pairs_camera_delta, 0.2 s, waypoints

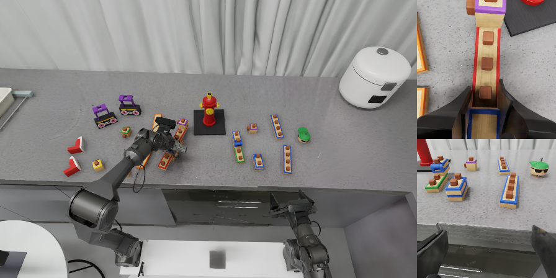R 281 203 873, -12 -61 78, 99 -9 8, 100. L -141 23 957, 18 8 98, 94 29 -19, 31. Camera 870, 0 -55 -83

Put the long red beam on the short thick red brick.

R: position x=+0 y=+0 z=+0 grip=+1 | L: position x=-6 y=-3 z=-1 rotation rx=-0.2 ry=-0.3 rz=-0.3 grip=-31
